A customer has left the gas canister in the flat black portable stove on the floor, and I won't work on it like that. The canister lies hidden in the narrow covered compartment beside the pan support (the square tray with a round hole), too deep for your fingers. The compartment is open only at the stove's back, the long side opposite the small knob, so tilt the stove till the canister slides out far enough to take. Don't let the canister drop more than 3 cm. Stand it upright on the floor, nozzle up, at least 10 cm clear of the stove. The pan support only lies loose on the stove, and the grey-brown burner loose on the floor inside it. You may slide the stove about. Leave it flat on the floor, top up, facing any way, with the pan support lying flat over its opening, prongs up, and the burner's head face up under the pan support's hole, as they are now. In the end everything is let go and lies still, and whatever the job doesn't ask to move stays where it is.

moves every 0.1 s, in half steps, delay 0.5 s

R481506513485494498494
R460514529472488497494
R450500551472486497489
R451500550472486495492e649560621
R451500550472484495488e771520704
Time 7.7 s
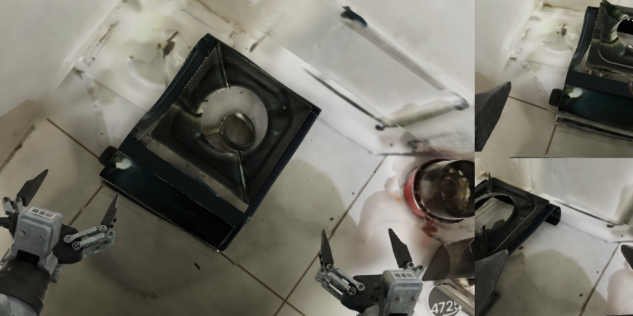C581 R566664246500559580600500500102e570586102 L467665264527559576595497468102e418587127

R452510544468478490492e777488765
R452520536464476489489e712472785
R463524533463474485493e649458781
R472524535475470486491e592454724
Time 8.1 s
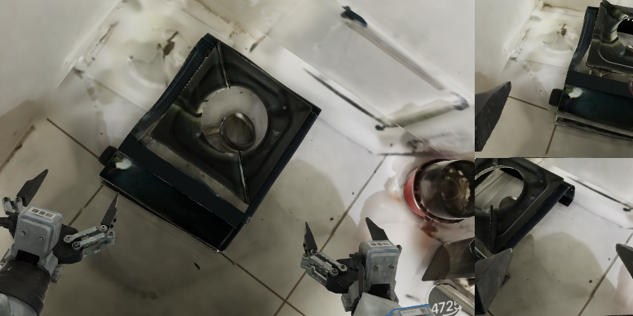C581 R558668250496574567600500506093e577594113 L467665264527559576595497468102e418587127

R471522537487468489494e551456664
R467522532499466496493
R458522522507464502495
R461524515507466502493
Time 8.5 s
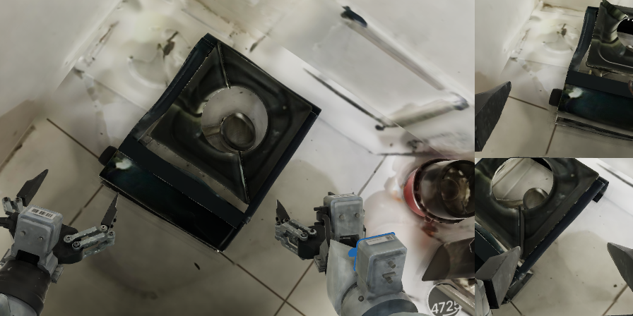C581 R546670257489585551599503517080e613596149 L467665264527559576595497468102e418587127

R460524513507466502495e512472559
R457522518507464504494e510468568
R462524519509464504500
R467524517509468502494
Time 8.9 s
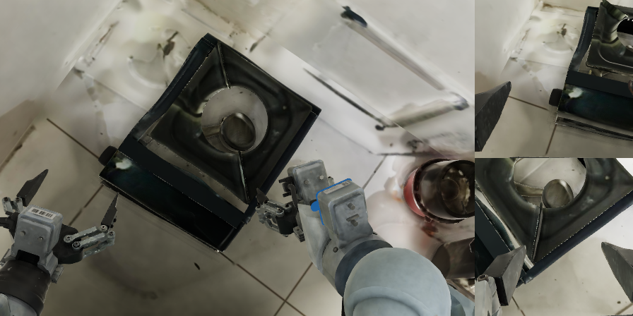C581 R537674263481589542592501539071e624590179 L467665264527559576595497468102e418587127

R468520513507474502495e496482553
R477514515505480503500e498478552
R491508511502488499500
R492508510504490499500
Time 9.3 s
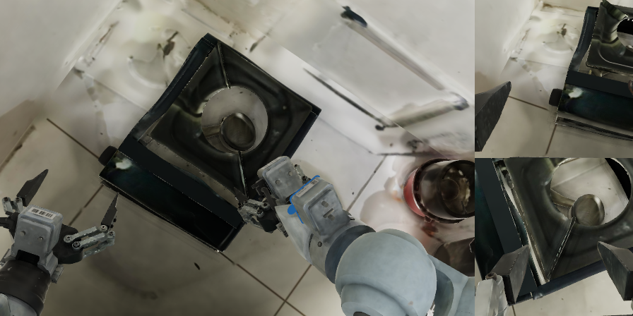C581 R527679265467586540579502561064e625585189 L467665264527559576595497468102e418587127

R486506510504488501500
R488506509502488501500e496484532
R491506511502490501500e497482536
R492506508504490499500
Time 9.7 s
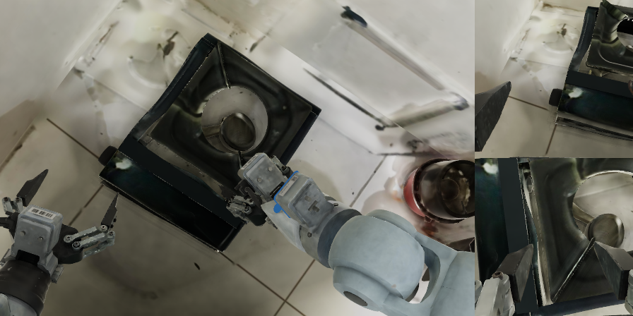C581 R521682266459584537567501574059e625583197 L467665264527559576595497468102e418587127

R489506507504490499500
R489504507502492501500
R496500507
R502500506e499490513
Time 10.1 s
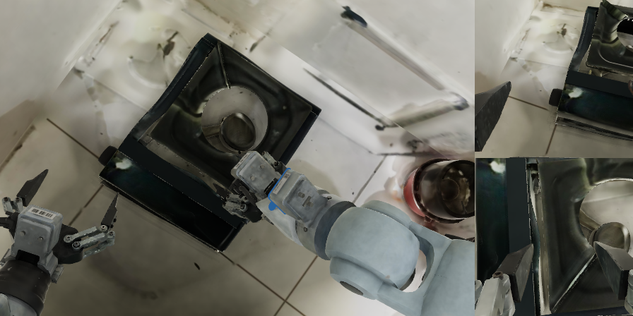C581 R518683267455582535561500579059e624582201 L467665264527559576595497468102e418587127

R502498506e501490512
R502498506
R502498506
R502498506
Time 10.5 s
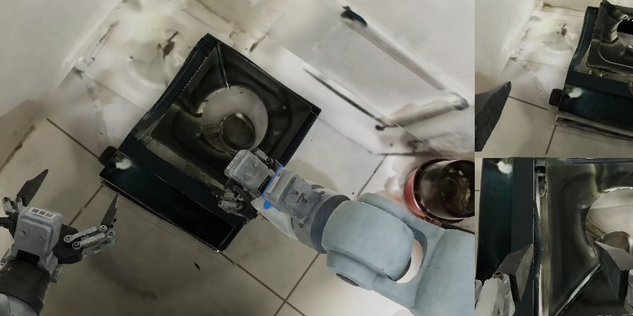C581 R516685268453582533557500582059e623581205 L467665264527559576595497468102e418587127

R502498506
hold
hold
hold
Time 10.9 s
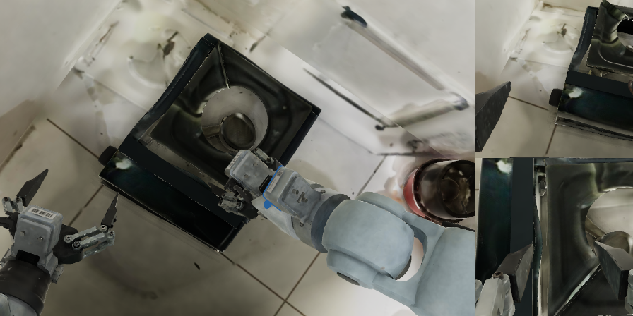C581 R516685268453582533556499583059e623580206 L467665264527559576595497468102e418587127

hold
R486524510
R472548520
R478542512 Le476496511
R486546502 Le471496514
R479552506
R472554505
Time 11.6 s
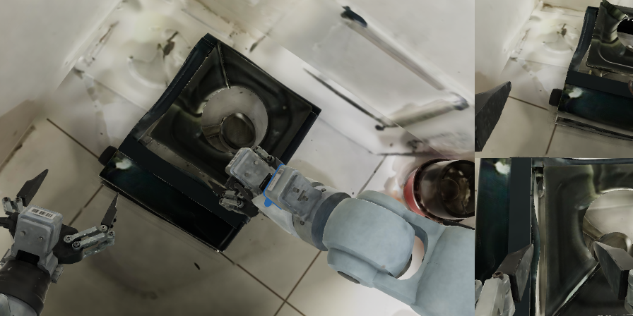C581 R515685269453582533557499582059e622580207 L467665264527559576595497468102e418587127

R481550505
R494532500 Le480498510
R498516492 Le480498510
R501508487498500499460
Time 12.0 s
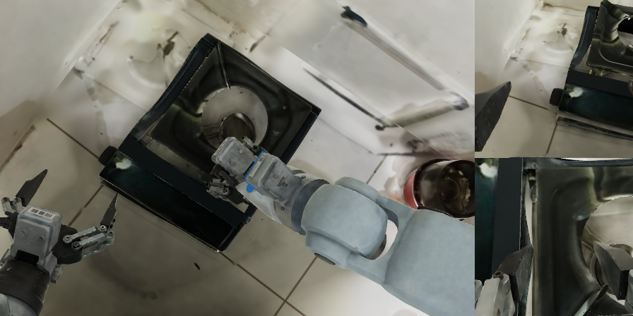C581 R511692274453581534557498582059e617585211 L466665264527560576595498468102e415586128

R499508488498500501460
R499506490498500501460
R499506488498498501460
R499506490498498501460
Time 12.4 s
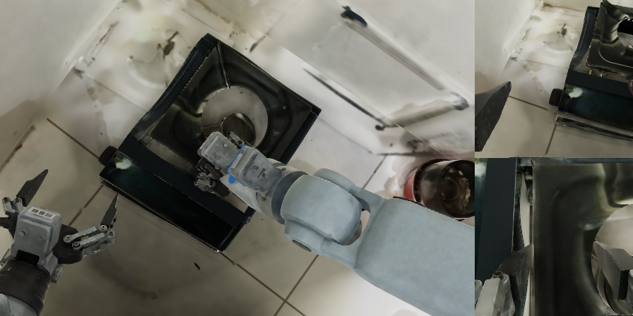C581 R507699276453581534557498582059e611589214 L467665264527559576595497468102e414586129

R499506490498500501460
R500506492
R502506491
R502486491
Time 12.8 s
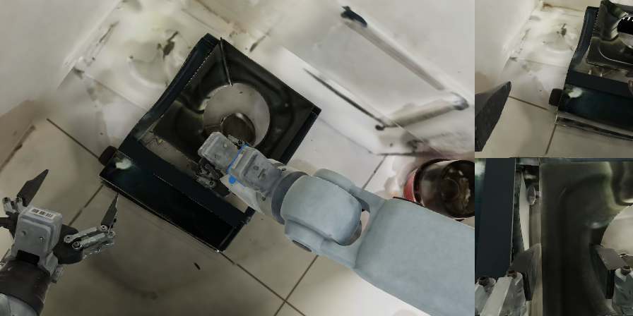C581 R507699276453581534557498582045e611589214 L467665264527559576595497468102e413586129

R504468491
R515452488
R525440493e542458493
R542444488e548452485
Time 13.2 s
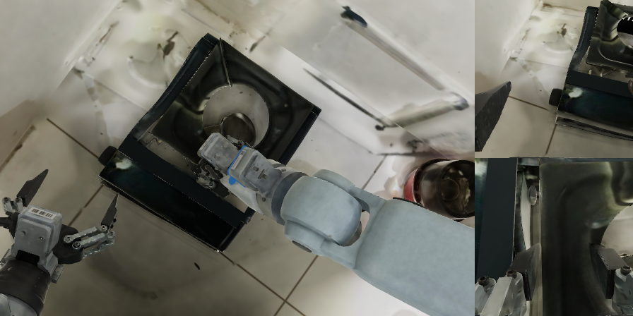C581 R507699276453581534557498582045e611589213 L467665264527559576595497468102e413586129

R546452477 Le488498508
R542464478 Le486498508
R540466479 L509514512498506501491
R546464477 L516530522497508503491
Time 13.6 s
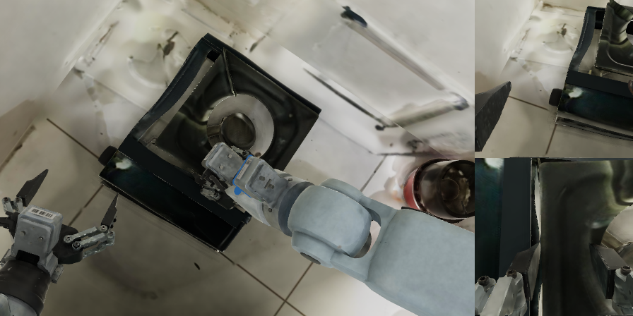C581 R510695270453582532557501582045e615586211 L467665264527559576595497468102e413586129

R549468474 L516534527497510503492
R547468475 L519536524497510503488
R547466475 L516538527497510503490
R550468476 L517536526497510503493
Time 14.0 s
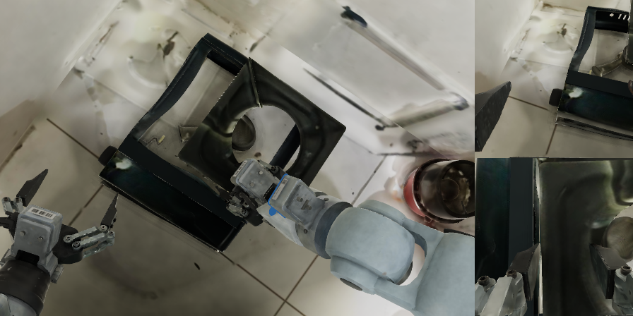C581 R519689264453582532557500582045e624578205 L467666264528560575595497467101e411586131

R548468477 L516538527497510503488
R549466474 L517538526495512503490
R549470474 L515538525495510503493
R547470475 L516536527497510505489
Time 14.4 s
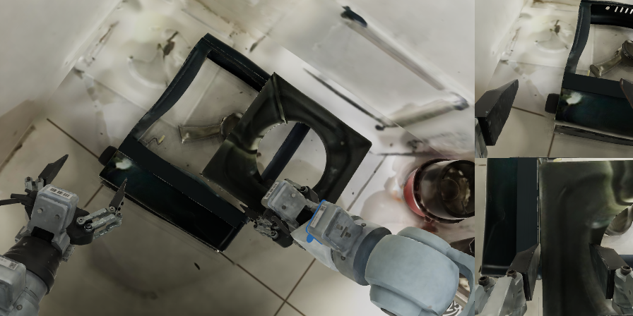C581 R529684256453582532557500582045e632571197 L471672269531562572592498461088e410593138

R547468475 L517538524497510503490
R546470479 L513534524497510503492
R527478493 L506522515497506503500
R520480497 L505520511499504502490
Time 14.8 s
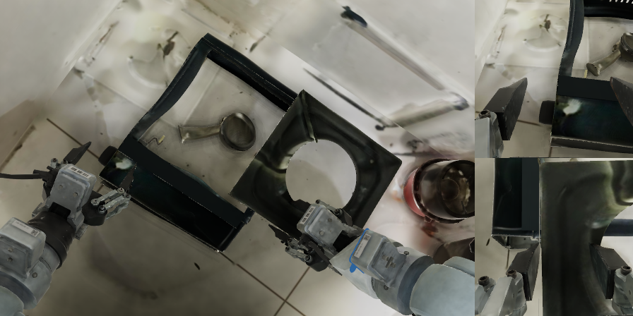C581 R540680248453582532557500582045e637562187 L475679275536564568589498455075e409599147

R520480497 L507520511499504502490
R526482497 L505520511499504502493
R519484501 L505514509499504502500
R513484503 L502512508
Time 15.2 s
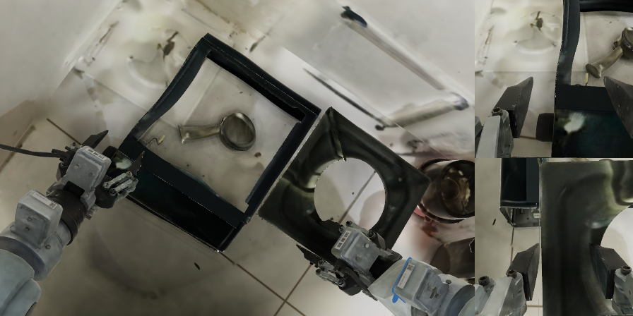C581 R550677241453582532557501582045e641554177 L478685280539566564586499449065e410604154

R509486504 L502512506498504501500
R510486506 L501512504
R510486506 L499510504
R512486505 L502508506499502502500
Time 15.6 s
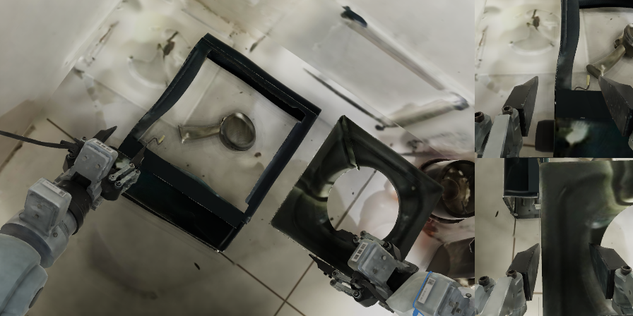C581 R554675238453582532557501582045e642550173 L480688282540567563585500447056e410606158

R508488508 L501508504
R503490512 L501504502
R499490513 L498504499
R500490515
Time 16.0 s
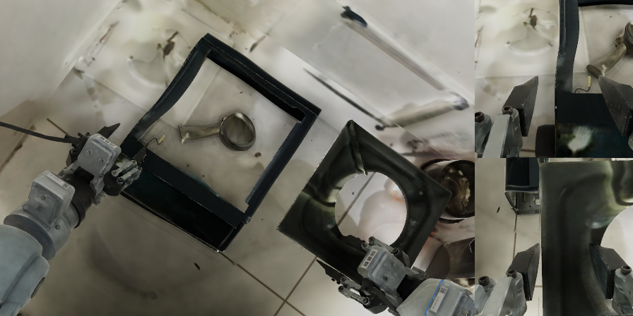C581 R557674236453582532557501582045e642548170 L480690283541568561584499445056e410607161

R500490515
R500490515
R499494511
R500496506
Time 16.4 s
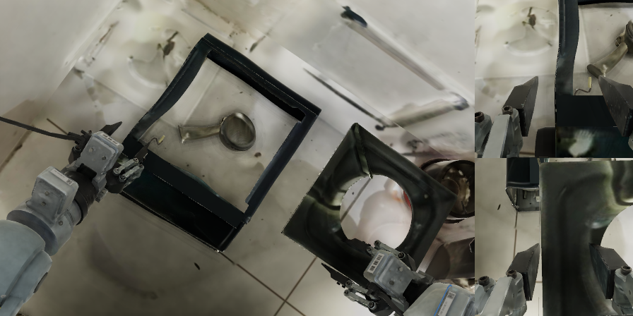C581 R558673235453582532557501582045e642546169 L481691284541568561583500444056e410608162

R499498504
R499498504
hold
hold
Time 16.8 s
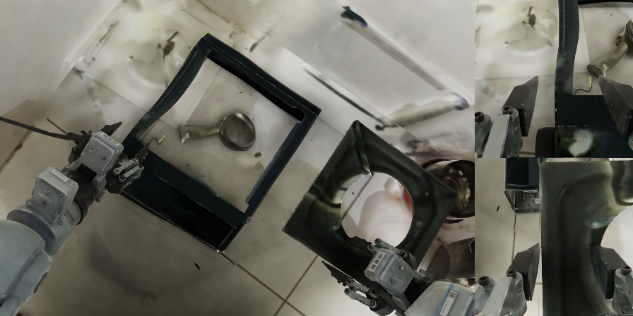C581 R558673236453582533557500582045e642546169 L481691284541568561583500444056e410608162

hold
hold
L513520517500508500500
L526540534500516500500
L526548543500516500500
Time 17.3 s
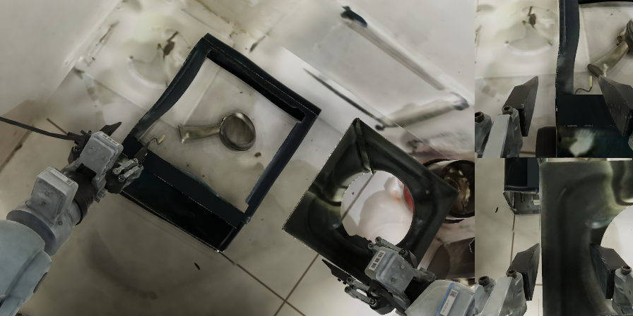C581 R558672236453582533557499582045e642546169 L481691284541568561583500444056e410608163

L525548539500512500500
L523544533
L524538527
L516522512498500501460
L507508502498500501460
L502502499500500500460
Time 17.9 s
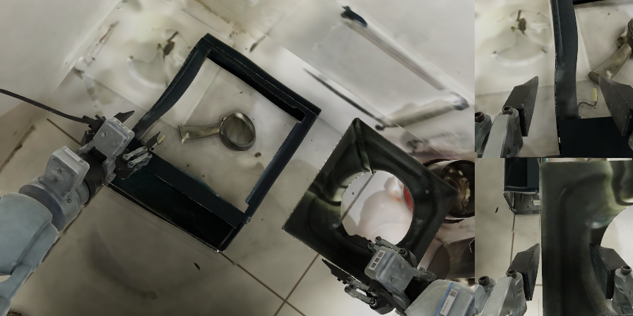C581 R558672236453582533557499582045e642546169 L485698290546568557578500437056e411611172

L498502501500500500470
L498500501500500500472
L498500501500500500472
L498500501500500500472
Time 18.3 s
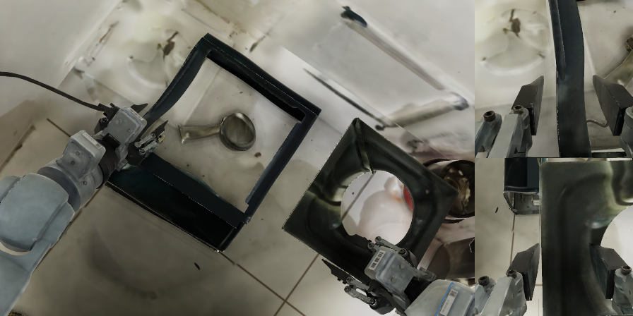C581 R558672236453582533557499582045e642546169 L489703295547568556577500436038e415615178

L502490499503500503490
L505480497505500509490
L514464492510500514490
L525450491514502515490
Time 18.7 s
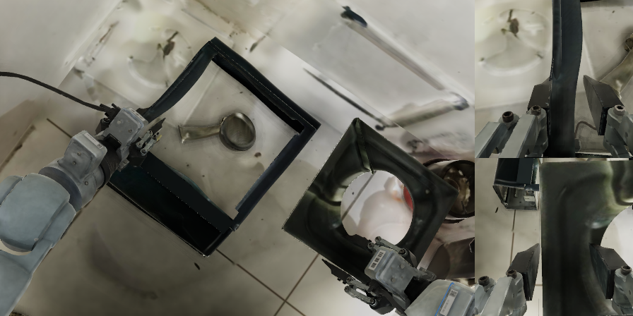C581 R558672236453582533557499582045e642546169 L489704294547568556577500436029e415615178

L541450483511502511490
L551458476508502508490
L566466468507502504490
L571472464506502500490
L573474464506502500490
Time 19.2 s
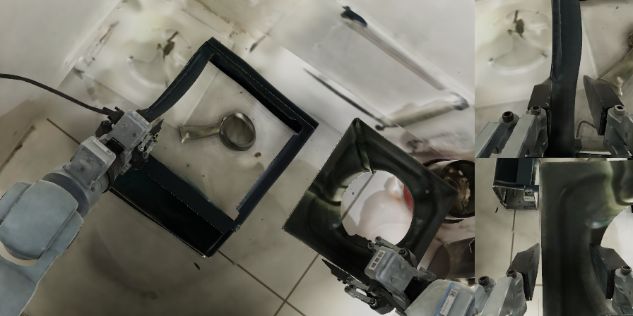C581 R558672236453582533557499582045e642546169 L489700293541570559577509436029e415614176

L567474465
L548478479
L539468483507502504490
L538456486512500513490
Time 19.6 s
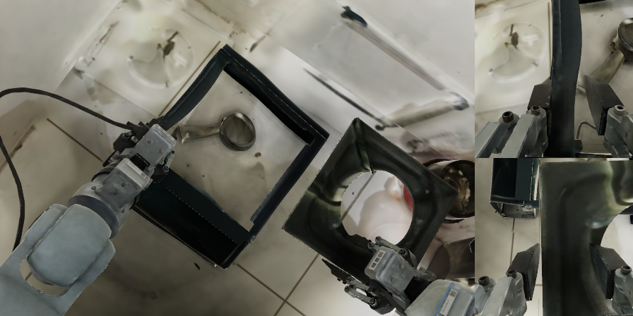C581 R558672236453582533557499582045e642546169 L496695288535570562576518437029e418615171

L547446481514500515490
L548444479514502515490e514504498
L532460487510502508490e501502504
L522476496
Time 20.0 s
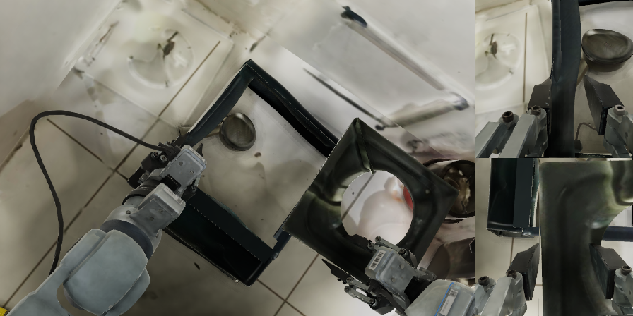C581 R558672236453582533557499582045e642546169 L506693282534570563575520437029e423616168

L508484506
L506484507
L506486507
L506488507
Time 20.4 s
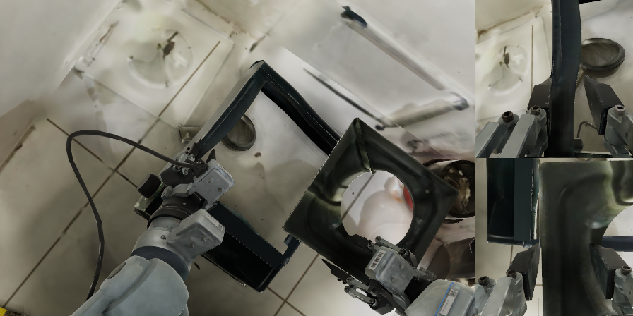C581 R558672236453582533557499582045e642546169 L511686278526568568572534439029e426616166

L505490505
L503492503
L503496503
hold
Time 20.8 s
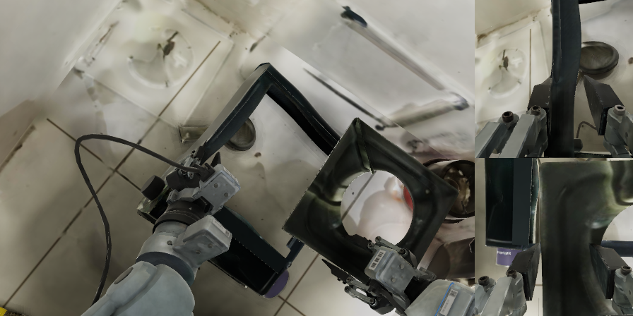C581 R558672236453582533557499582045e642546169 L512685277526568569571535439029e426616166

hold
hold
hold
L488502509
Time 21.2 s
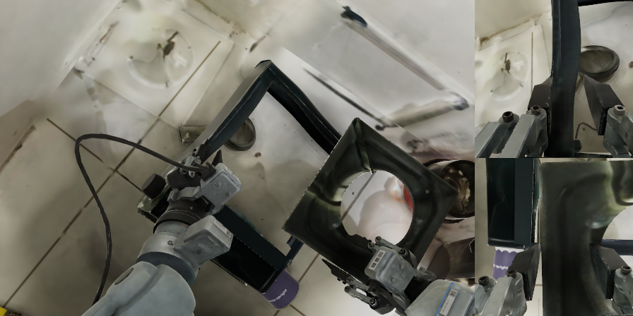C581 R558672236453582533557499582045e642546169 L513684278527567569571535439028e426616166

L477504521498500499490
L456506537497500497490
L444508546
L443518549496498493490
L446528544491498488490
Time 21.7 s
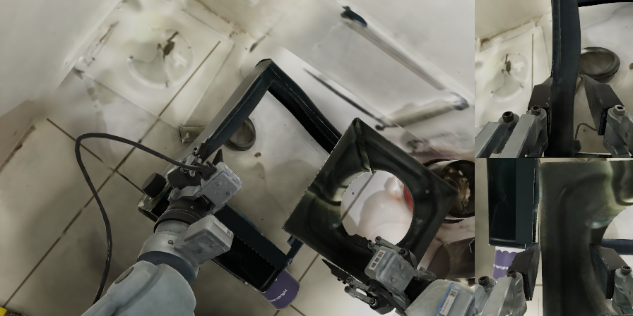C581 R558672236453582533557499582045e642546169 L513683278527567570571535439028e426616167

L443540540488500487490
L446544539488500485490
L453548531487498483490
L459550526487498483490
